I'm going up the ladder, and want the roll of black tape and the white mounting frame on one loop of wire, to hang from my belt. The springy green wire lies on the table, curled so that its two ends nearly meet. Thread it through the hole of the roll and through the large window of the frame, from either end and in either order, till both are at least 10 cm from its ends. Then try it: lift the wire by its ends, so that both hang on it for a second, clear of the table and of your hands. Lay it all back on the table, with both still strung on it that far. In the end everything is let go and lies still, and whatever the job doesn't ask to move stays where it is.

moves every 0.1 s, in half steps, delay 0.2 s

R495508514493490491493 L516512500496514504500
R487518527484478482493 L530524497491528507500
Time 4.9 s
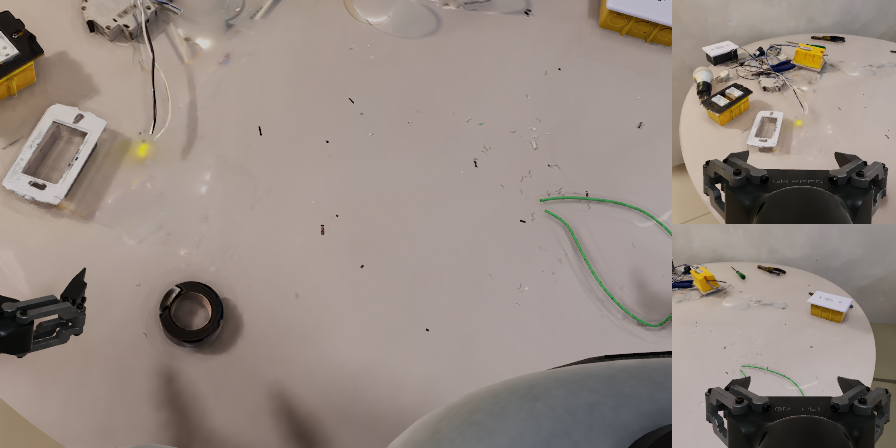C563 R629680342474556578595500532103e634642195 L460680324516559579598499480102e468630177

R484516537482472480488 L537530496489534509500
R486516537484474480492e664436589 L537532496489532509500e402458530
R486518537482474478488e696368608 L537532496489532509500e400456538
R485530525478472476492 L537534494489532509500
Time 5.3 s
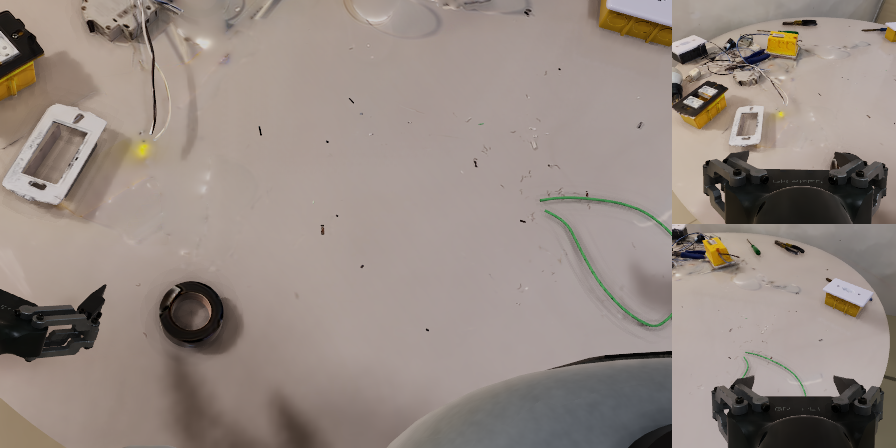C563 R627683347470567568589494544093e652639207 L466684324527564572593503462102e456627181

R487530525478472476488 L537532496489534509500
R489530527478472478491e600364663 L536530498489534509500e413470564
R491526529480472476488 L534530497489532509500e414466572
R493524533482474476491 L535532495489532509500
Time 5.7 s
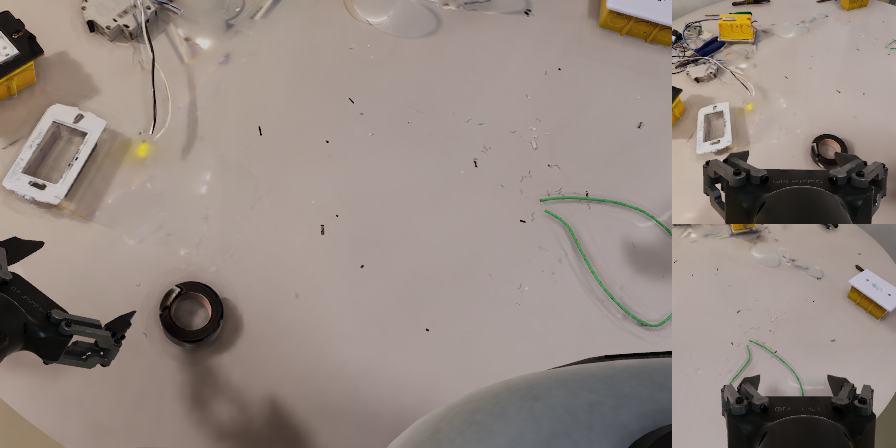C563 R623688354470581550577489563077e684611237 L475690324539572557579505439102e436620193

R493526531480474478488 L535532495489534509495
R495530530480474476492 L534530497489534509495
R493534525480474476487 L534530497489532509495
R499530526482474476490 L535530495489532509500e436448616
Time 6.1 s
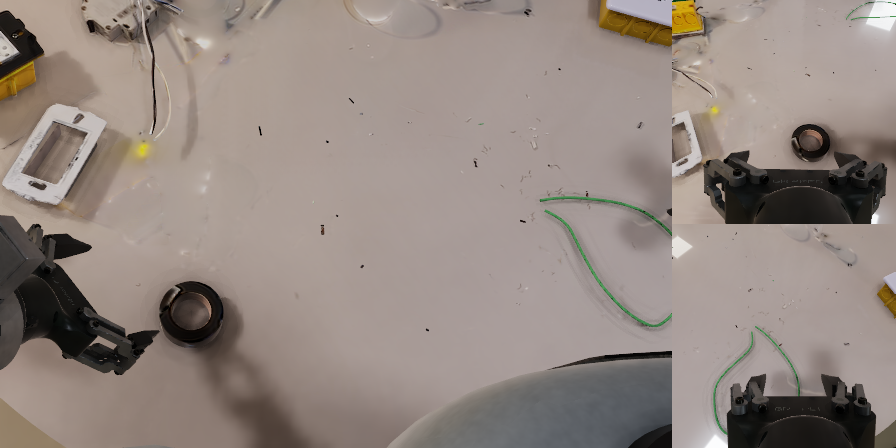C563 R621692359474590535563488576066e690592265 L482696323546578542564504423100e422614207

R498538522482474478485 L535530495489532509500e438430635
R496546516482474478489 L530530497489534511500
R494542516482478480485e419436631 L514520497493520505500
R495536514486482482490e416440612 L496510500498506504500
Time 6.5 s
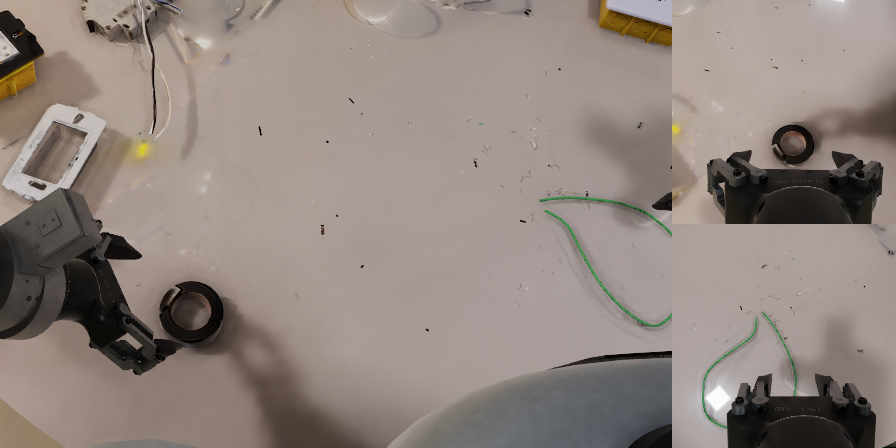C563 R619699363484597519546491588050e683577293 L490702322549584525544501410096e411604230

R507528513490484483494 L498504498
R504516504493490491500
R502514504495492493490e451474543
R502516504495492493490e441468548
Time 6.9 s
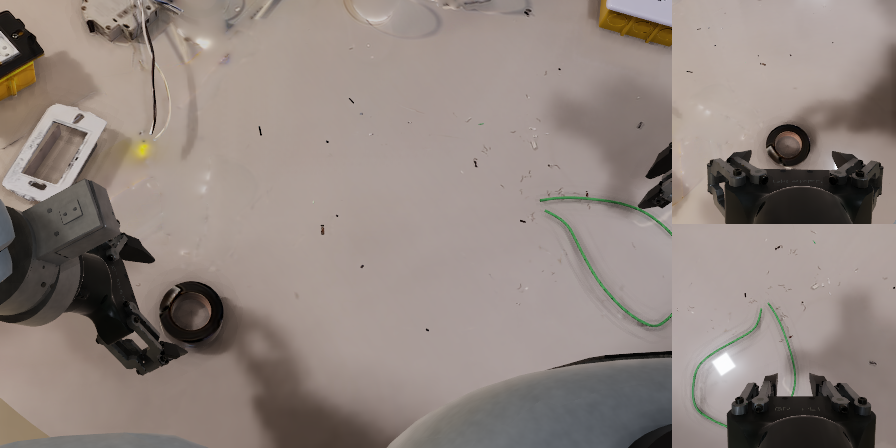C563 R617706365492599508534495594038e669568313 L491703322549585520538500408096e408597241

R505512511495492491493
R505512509495494491500
R500512504497494494500
R498512504496494496500e446478535
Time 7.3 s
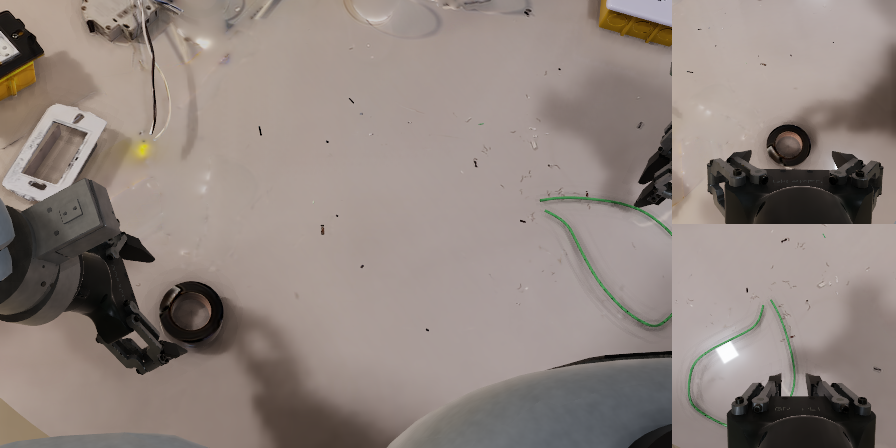C563 R617709366497600503528498596029e658563322 L491703322549585520538500408096e407597241

R500512504494494495500e438474538
R507506509499494494500
R506502505
Re489496505
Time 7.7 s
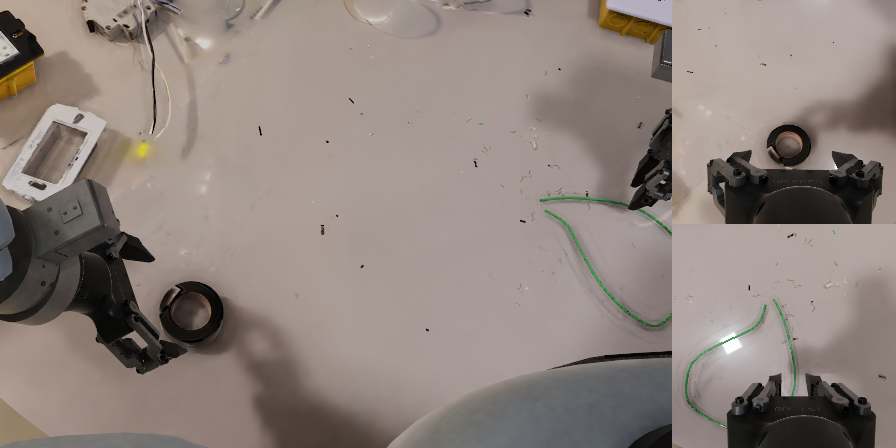C563 R616711366499600500525500597029e651561327 L491703322548585520538500408096e407597241

Re489496505
hold
R500504502
R502510500500498498500
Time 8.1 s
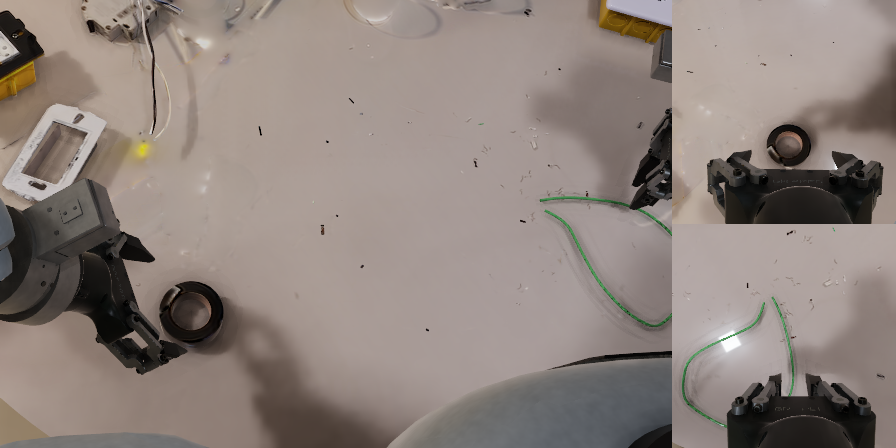C563 R617711366500600500524500597029e649560328 L491703322548585520538500408096e407597241

R502514500e474496516
R502514500e470494515
R506512501500498500500
R506512501
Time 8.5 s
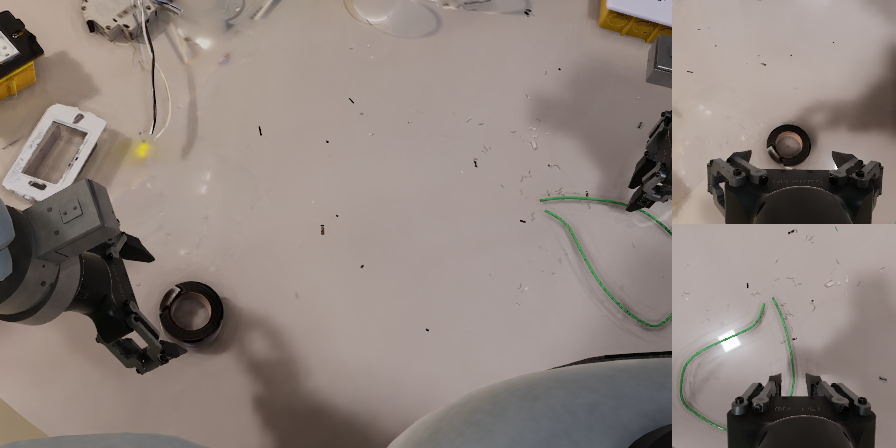C563 R617713367500600501523500597029e647561329 L491703322548585520538500408096e407597241

R504512500
R502514498e481502512
R502510500e477498512
R504510500
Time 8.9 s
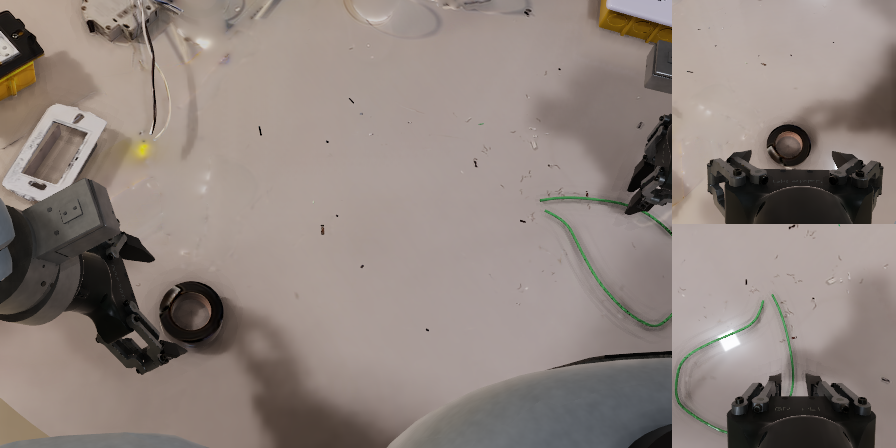C563 R617715367499600501523500597029e646561330 L491703322548585520538500408096e407597241

R504512502
R502512500
R500512500
R500500500
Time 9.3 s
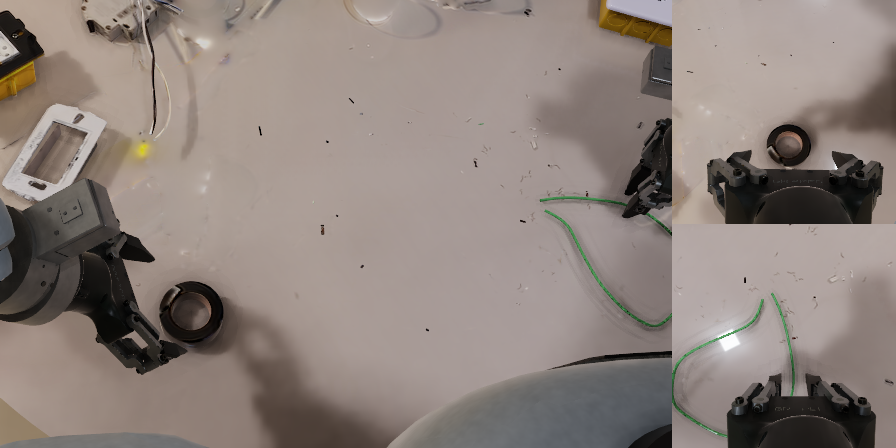C563 R617717366500600500523500597029e643561332 L491703322548585520538500408096e407597241

hold
R500498500
hold
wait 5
R500502500500500500490 L508520505
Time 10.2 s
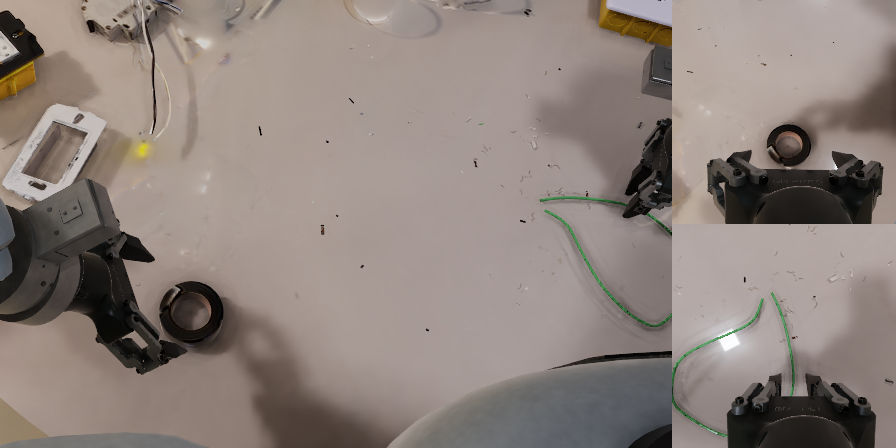C563 R617716366500600500523500597029e643561332 L491703322548585520538500408096e408595244

R500502500500500500490 L513534507
R500502498500500500493 L502534500e508428603
R500504498498500500489 L507530495
R500504498498500500491e487498507 L510524503
R502504502500500500494 L510520503
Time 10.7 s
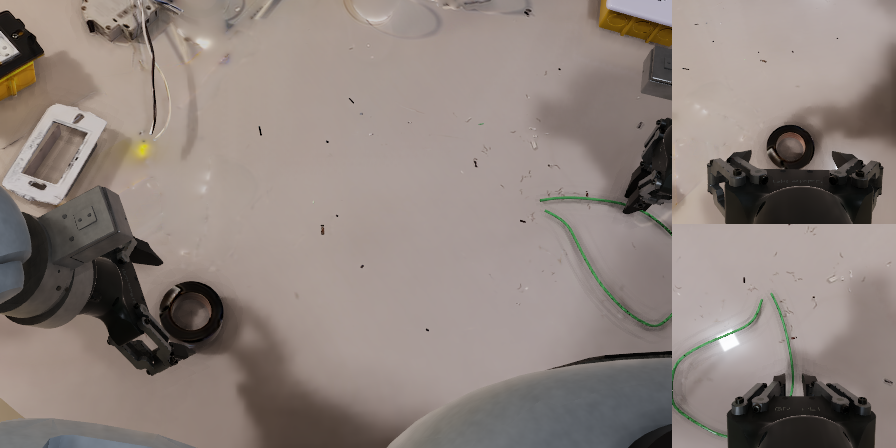C563 R617717366500600500523500597018e643561332 L493709323548585520539500408096e408583261

R504502504 L508516503
R504502504500500498489 L508512503
R504502502500500498489 L506510503
R502502500500500500495 L506508503
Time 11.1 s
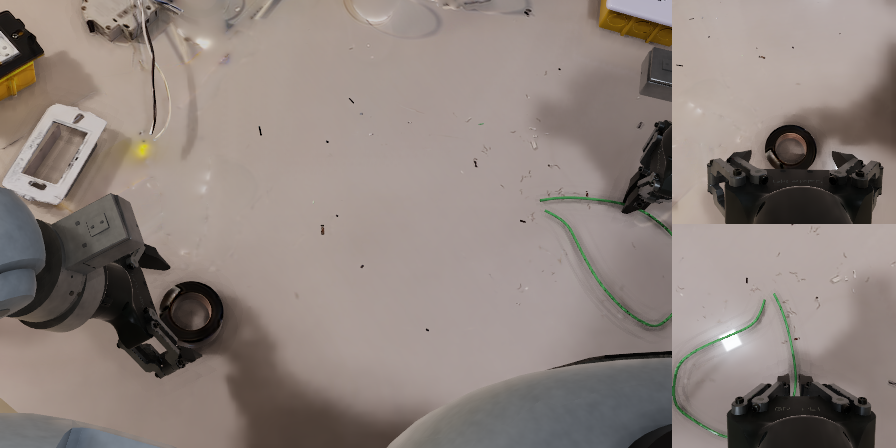C563 R617717366500600500523500597008e642561333 L494712324548585520538500408096e409581269

L508508503
L508508503
L506508503
Re490498503 L504504502500500498460
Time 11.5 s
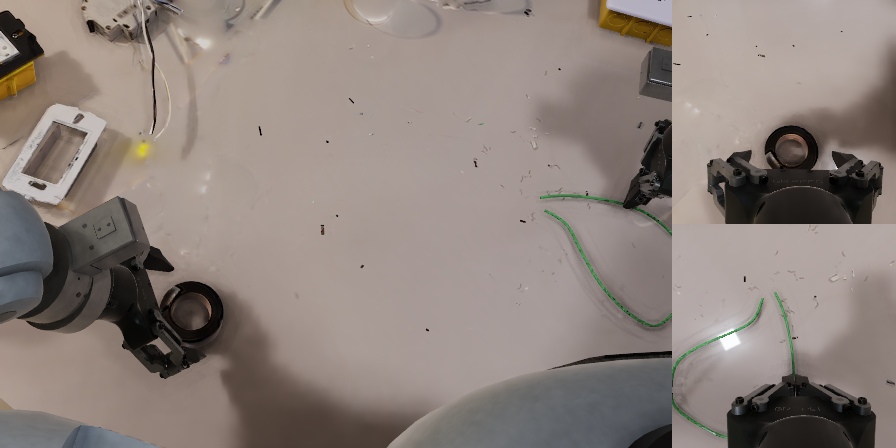C563 R617717366500600500522500597002e641561333 L496715324548585520538500408096e410581273

Re490498503 L502500500500500500460
L502500500500500500460
L504498500502500498460
L504498500502500498460
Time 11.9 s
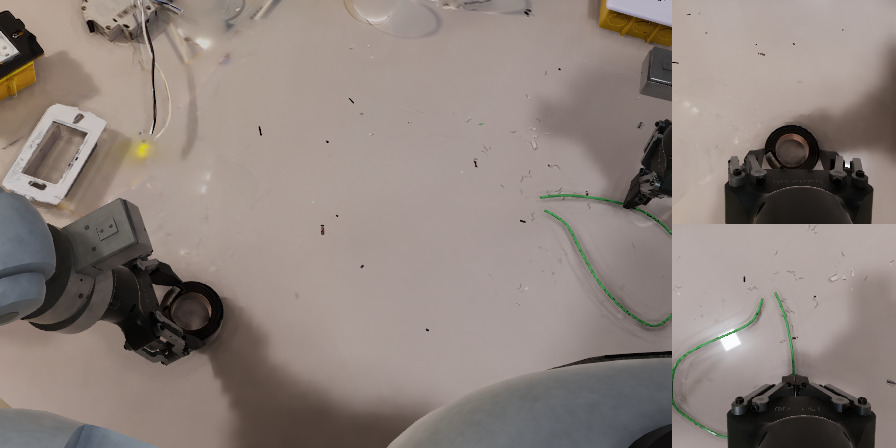C563 R617717366500600500523500597002e640561333 L495715324548585520539500408066e411581274

L502500498500500500460
L502500498500500500460
hold
hold
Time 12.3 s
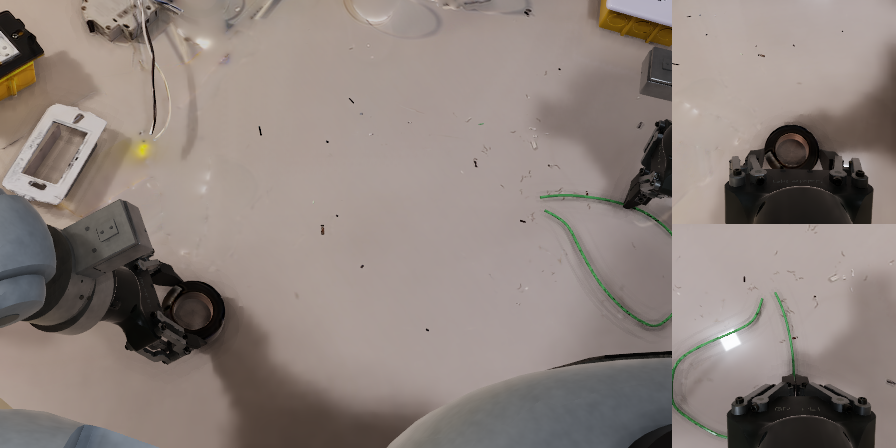C563 R617717366500600500523500597002e640561333 L496715324548585521539500408065e410581274

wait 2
R496488500 L500478500
R492474499 L502458500
R464472494501498506499 L513446509501502494490
R441480490501498510499 L522446516501506488490
R425488484501500514499 L524450524503508486490
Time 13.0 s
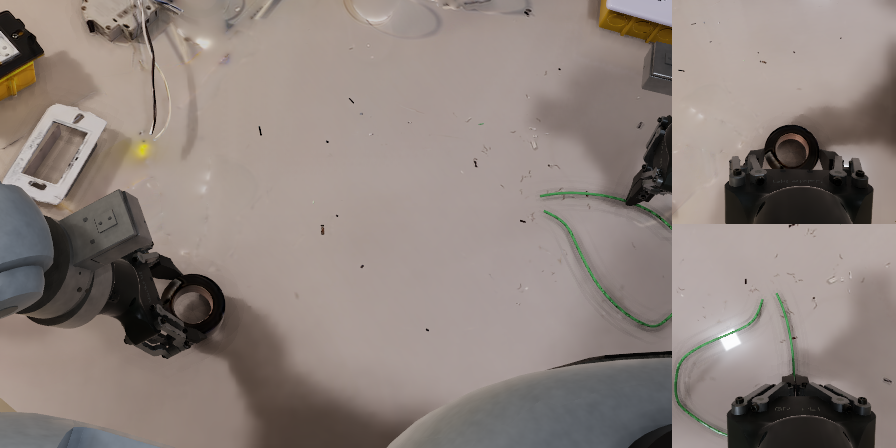C563 R616715366500600500523500597002e640559333 L496710325549585521538500408065e409581269

R423490486501500514499 L523452526506506484490
R445492488499498510499 L514466521503504490490e497504488
R445496486499498510499 L514472521503504490490
R431500485501500514499 L521468526503506486490
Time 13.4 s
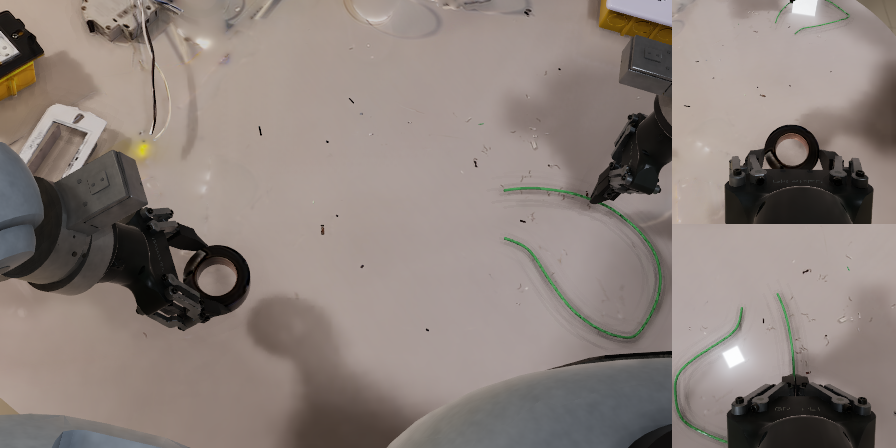C563 R602712364491600501523502597002e640558332 L502699329559578520533499406065e409581265

R431500483501498514499 L520472522503506486490
R433498483500498516499 L521476526503508486490
R429498483500500520499e524524498 L525476527504508484490
R443498484498500516499e524524498 L518482526503506488490
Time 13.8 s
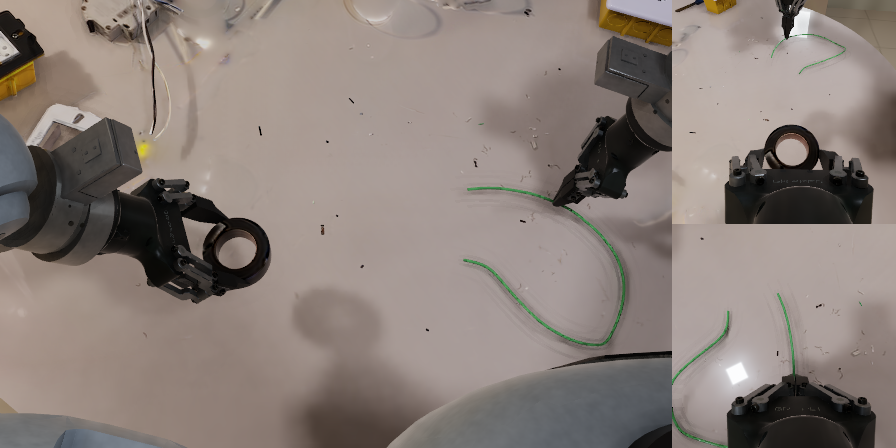C563 R591712362483598501522503597002e641560333 L506693333567572519529498404065e409580267

R441500484500500520499 L520488524503508486490
R429498487501498526499 L531486531504510482490
R453500485500498518499 L518492524503506488490
R455498487500500522499 L518494526503506488490
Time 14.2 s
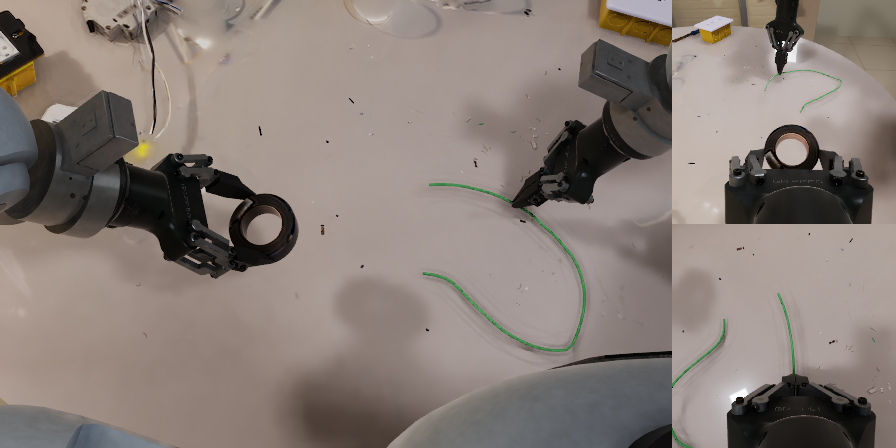C563 R577712360466594502522506597002e645565332 L513688339577562516522498403065e412579276

R439498488501500530499 L529488531504510480490
R461502488500500520499 L518494526503506488490
R465500492500500518499e523532494 L512498523503504490490
R456496496502500522499 L522492522503506486490
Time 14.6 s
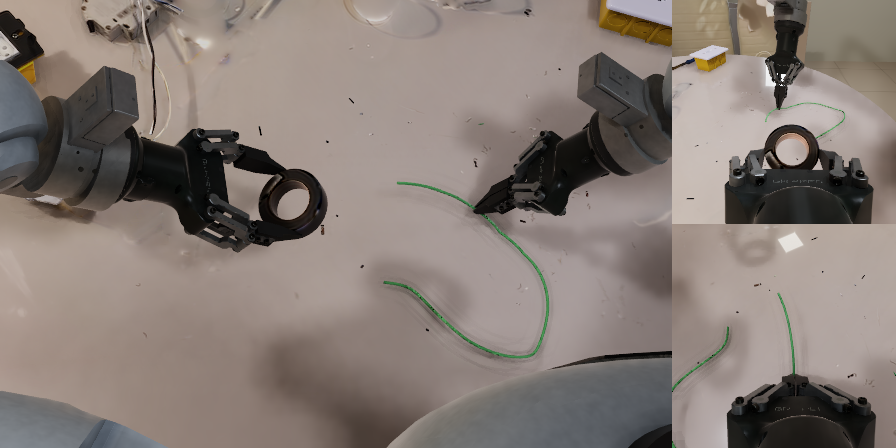C563 R568711358453588502520509598002e649570332 L518686343583553514518498402065e415580285

R459500492500500522499 L521494526503508488490
R476500496501500512499 L508498517503504494490
R482500498501500510499 L507498515503502494490
R476496498501500512499 L511496511503504492490
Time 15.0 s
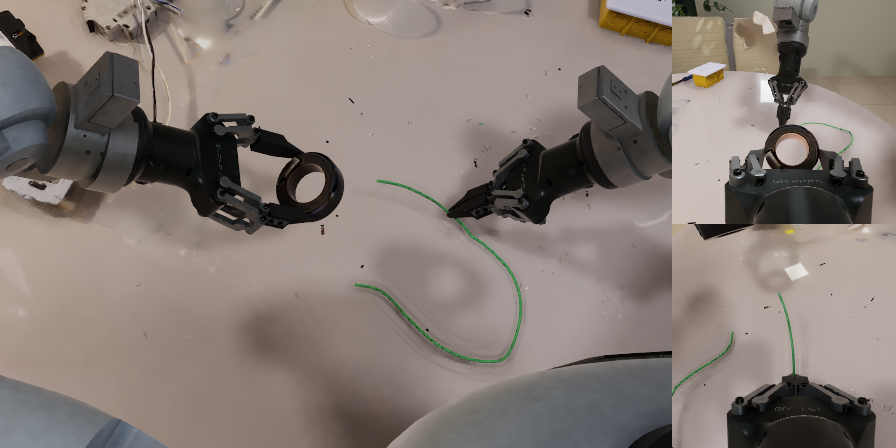C563 R561711356442581502519511598002e652576331 L522685347588546512514499401065e417582291

R480500496501500510499 L511496511501504494490
R482498498501500508499 L509496513500502496490e501516506
R486498499501500508499 L507498509502502496490e500518502
R488498501501500508499 L505498507500502496490
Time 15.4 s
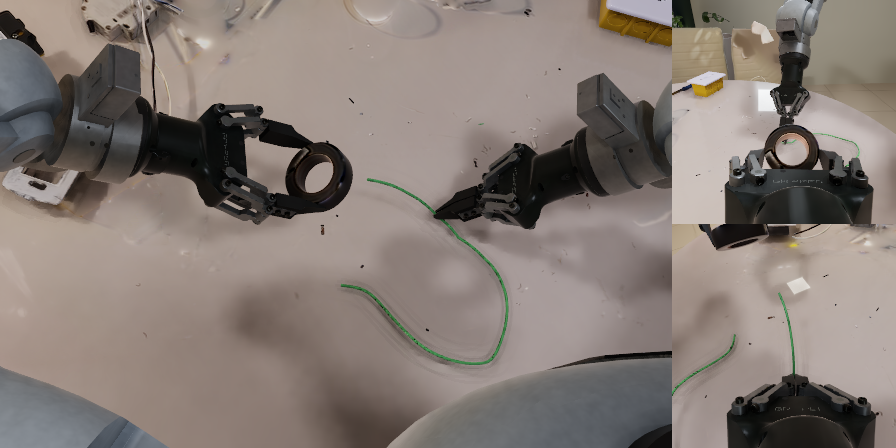C563 R557711355436576503518512598002e653580331 L524684350591541510511500401065e419584294

R490500499 L503498506500502496490
R488498499499500506499 L505498509
R486498499499500508499 L505500507500502496490
R492500501 L506498505
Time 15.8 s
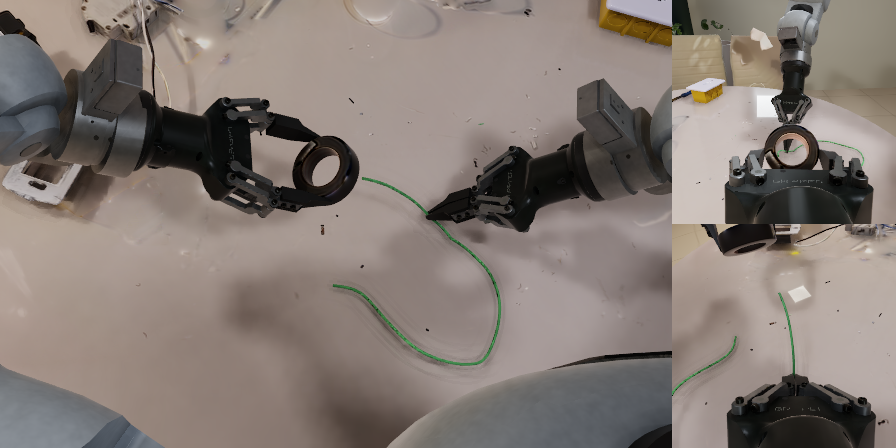C563 R555711355433574503518512598002e653582331 L525683351592539510510500401065e419586295

hold
R498496502
hold
hold
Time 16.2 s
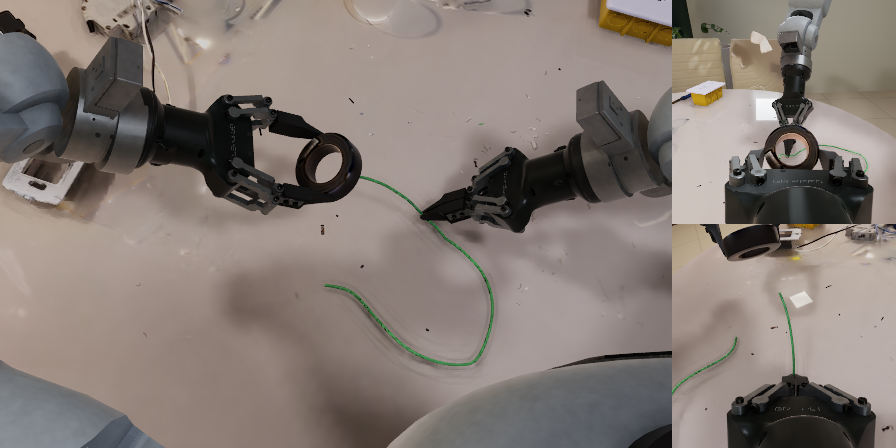C563 R554711355431572503518513598002e653583332 L526683352592537509510500400065e420587297

hold
L501502508500508500490
L504504517500514500490
L508514525502512502490
L508522521502508502490
L515530514500508500490
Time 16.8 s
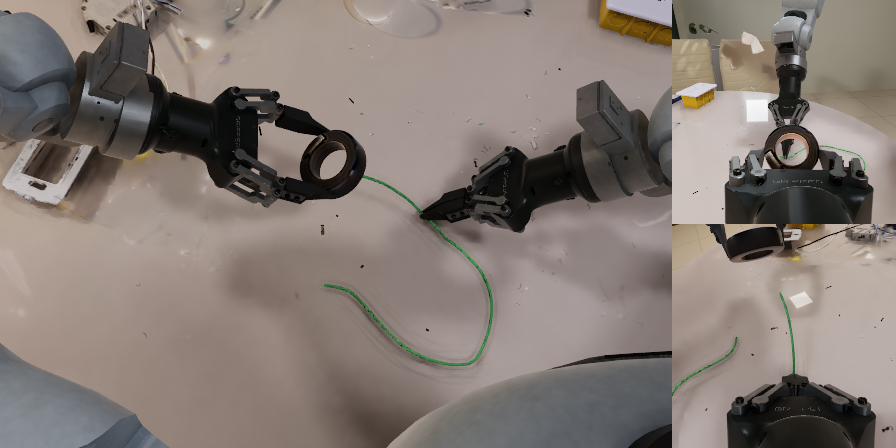C563 R553711355431572503518513598002e653583331 L527683353593537503503500400065e423588301

L521534512
L529538511
L533538509500502500490
L536536506500502498490
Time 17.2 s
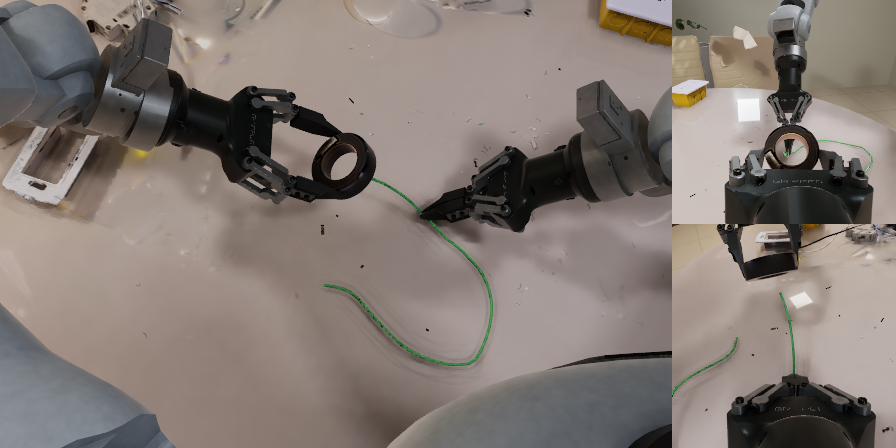C563 R553711355431572503517513598002e653583331 L531689356593537498498500400065e429592308

L536536506
L534538503500498496490
L534536501
L526536503500500496490
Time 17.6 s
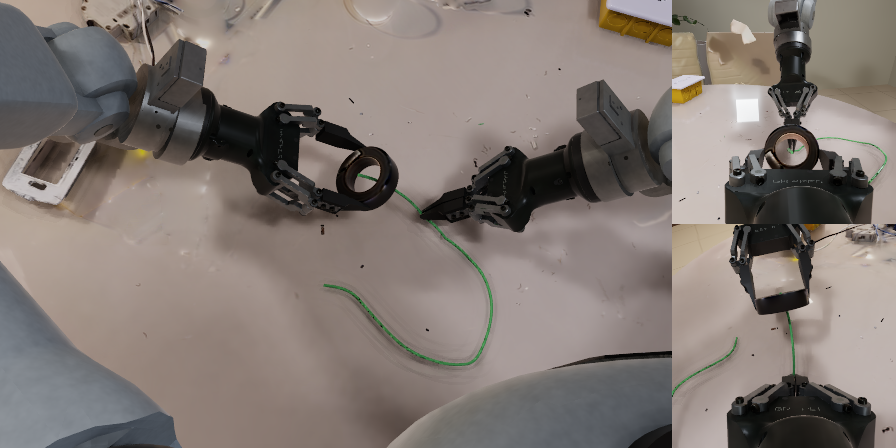C563 R553711355431572503517513598002e653583331 L540697356594535498497501400065e435599314

L522528504
L516526502
L508514503500498498490
L508512501
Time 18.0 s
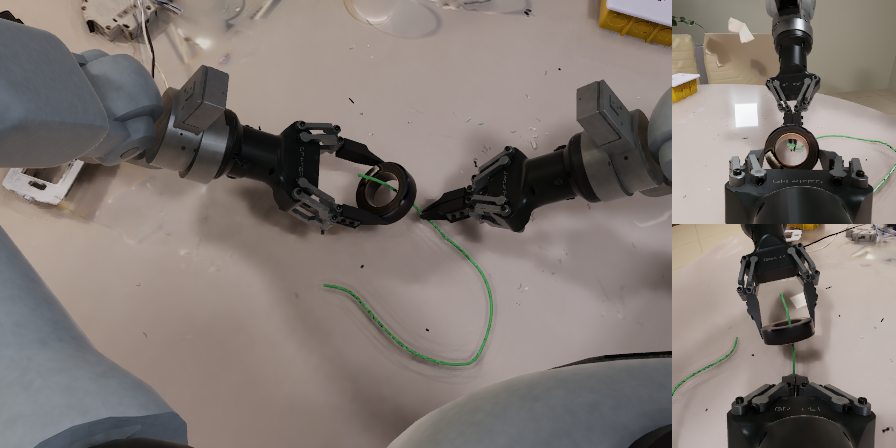C563 R553711355431572503517513598002e653583331 L545704356594534498497501400065e439604317

L508514503
L510512501
L506510503500500498490
L506510501
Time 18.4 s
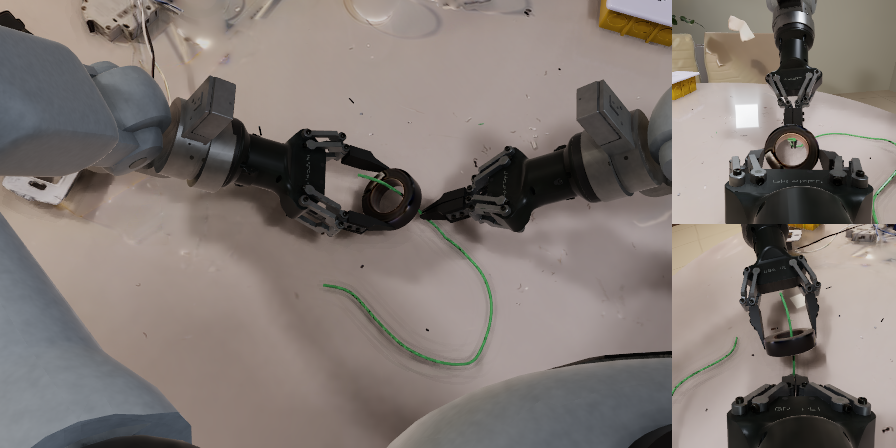C563 R553711355431572503517513598002e653583331 L546706356594533498498500400065e441607318

L506510501
L506510501
L502512500
L500508500500500500524
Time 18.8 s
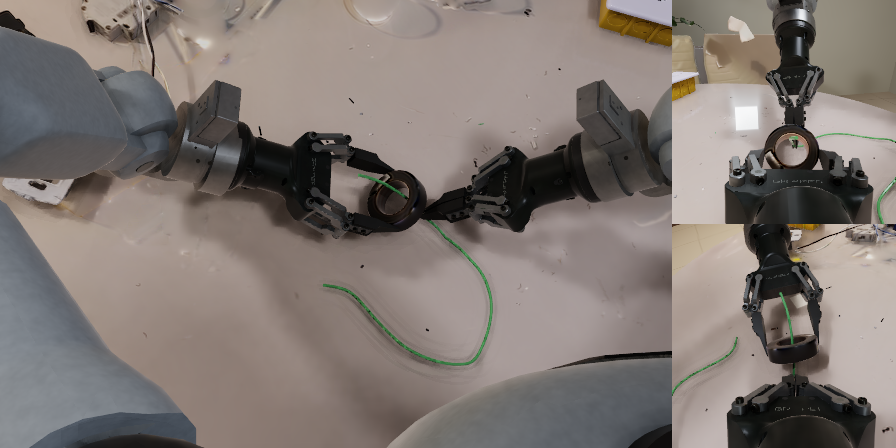C563 R553711355431572503517513598002e653583331 L548707357595532498497501400065e443608319

L498504500500500500524
L498504500500500500521
L498504498500500500507
L498504498
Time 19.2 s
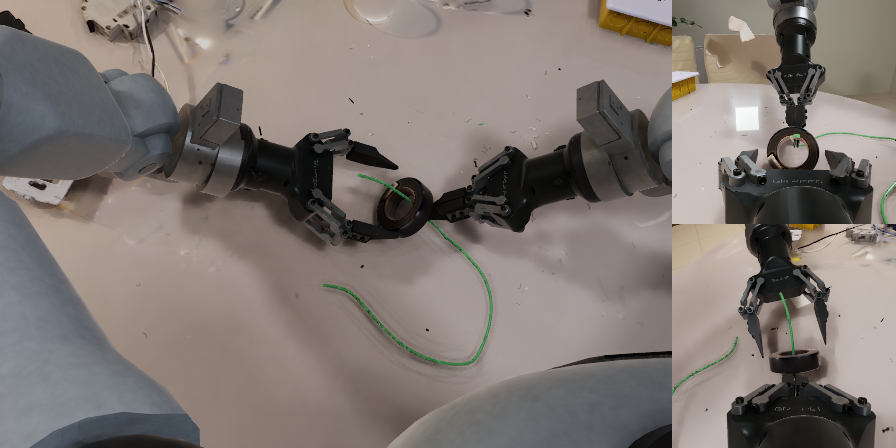C563 R553711355431572503517513598002e653583331 L548708357595531498498501400087e444608320

hold
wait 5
L466480501500498500500
L432462501498496502500
L419462506495488506500
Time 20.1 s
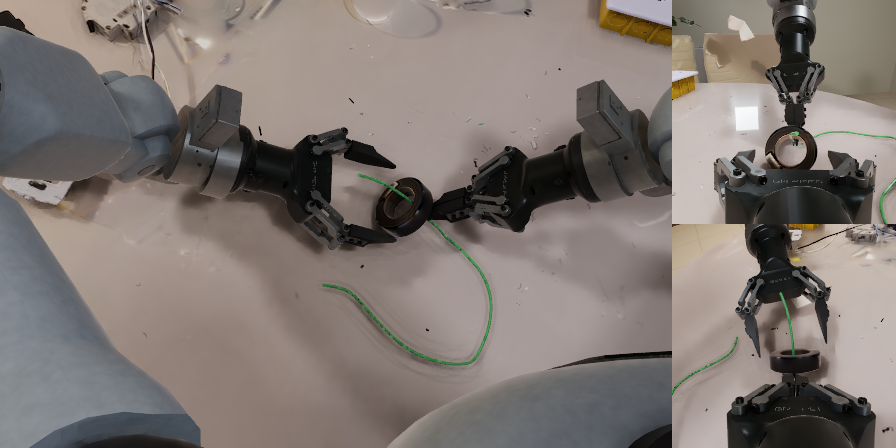C563 R553711355431572503517513598002e653583331 L547708356595531498497501400088e443607319

L432468501493482509500
L460480494495486508500
L460482496493482507500
L446480497489476513500
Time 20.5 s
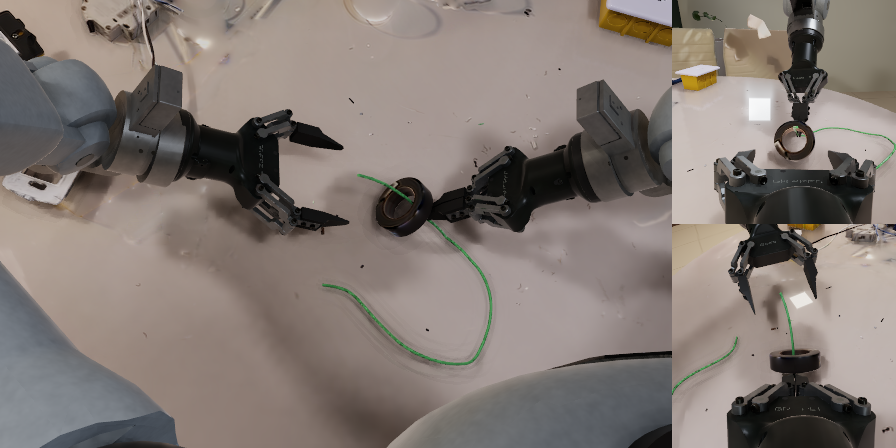C563 R553711355431572503517513598002e653583331 L532701358593536507508498400088e432598311

L458486498493484509500
L466482495493482507500e463474452
L446484497491472513500e452464433
L432478499488466515500
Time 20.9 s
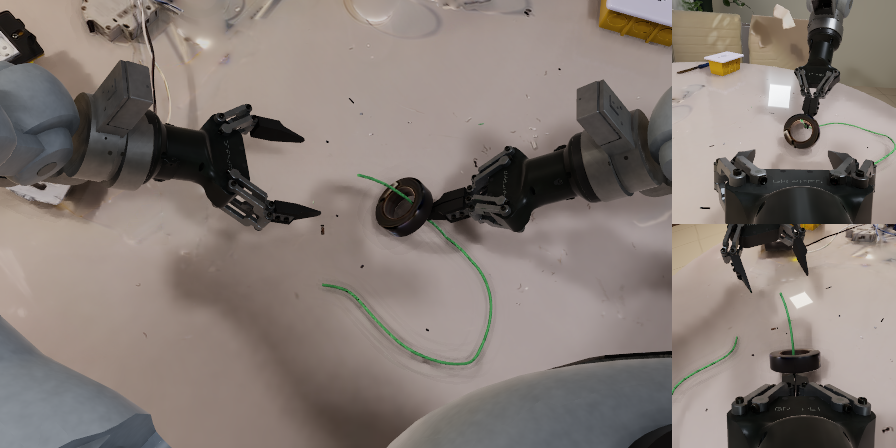C563 R553711355431572503517513598002e653583331 L523699358589543516521493403088e425591304

L440476494488468515500
L440478496488470515500
L438482496488470515500
L464486498493482507500
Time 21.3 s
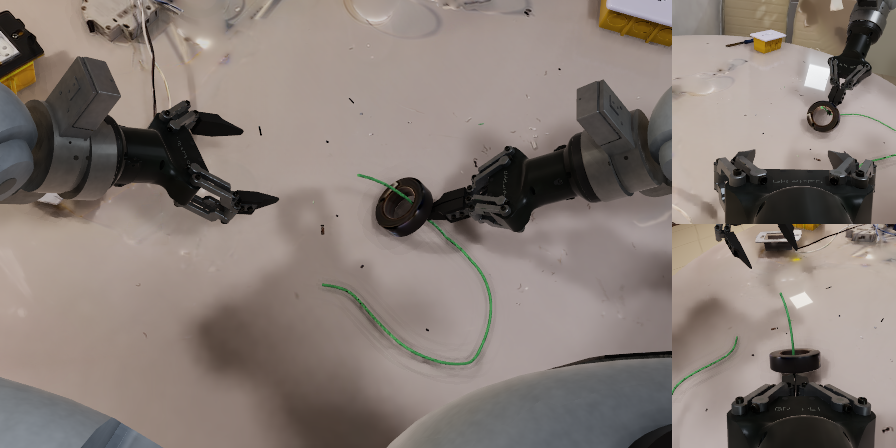C563 R553711355431572503517513598002e653583331 L509697359577556532545490411088e416584289

L464492496493484507500
L440498500491476513500
L452496501495478510500
L456496500495480508500
